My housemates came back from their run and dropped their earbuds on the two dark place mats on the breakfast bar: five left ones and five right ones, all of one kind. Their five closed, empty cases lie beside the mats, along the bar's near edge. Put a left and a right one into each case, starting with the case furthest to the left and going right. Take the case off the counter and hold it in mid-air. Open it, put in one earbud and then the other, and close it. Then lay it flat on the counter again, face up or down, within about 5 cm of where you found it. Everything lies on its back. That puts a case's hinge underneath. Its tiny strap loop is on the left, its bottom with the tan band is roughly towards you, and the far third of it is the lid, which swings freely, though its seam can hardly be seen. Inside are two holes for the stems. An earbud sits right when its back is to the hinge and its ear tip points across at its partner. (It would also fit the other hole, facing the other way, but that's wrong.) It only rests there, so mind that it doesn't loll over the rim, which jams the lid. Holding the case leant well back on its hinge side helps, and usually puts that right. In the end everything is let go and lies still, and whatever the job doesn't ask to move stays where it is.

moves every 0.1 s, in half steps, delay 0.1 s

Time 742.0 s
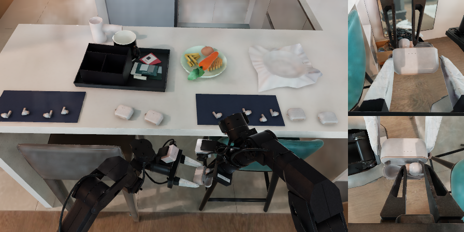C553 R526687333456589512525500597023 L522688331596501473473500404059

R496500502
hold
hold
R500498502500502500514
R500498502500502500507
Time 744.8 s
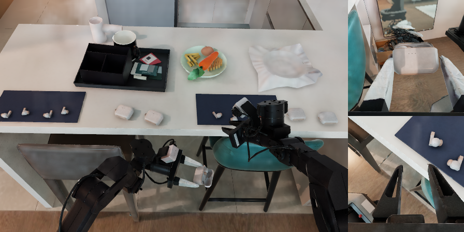C553 R543675370448555565578500562034 L522688331596501473473500404059

R512514535509516507500
R504516528506512506500
R500512532510514505500
R498516530510514505500
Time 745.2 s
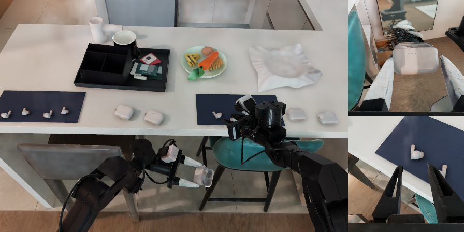C553 R545676379455546576586500551034 L522688331596501473473500404059

R493518520506510504500
R493520513
R493516509
R495516508
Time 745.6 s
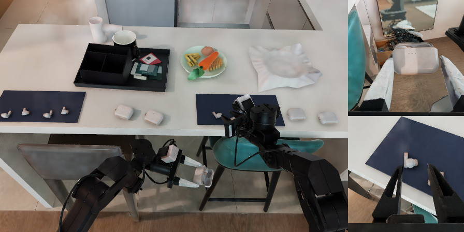C553 R544678383459542581589499546034 L522688331596501473473500404059

R493512509
R493512511
R493510509
R496506504
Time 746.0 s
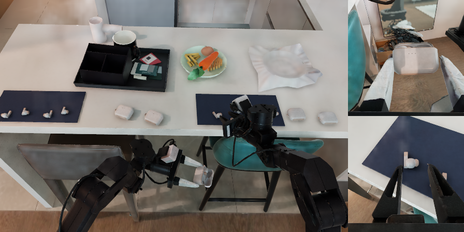C553 R544681384459542581589500546034 L522688331596501473473500404060

R498502502
hold
hold
hold
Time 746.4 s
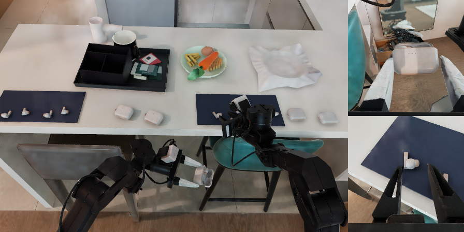C553 R543682385459542581589500546034 L522688331596501473473500404060

hold
R493514509500502500500
R487528517
R483540519
R485540519498502500500
R491526515
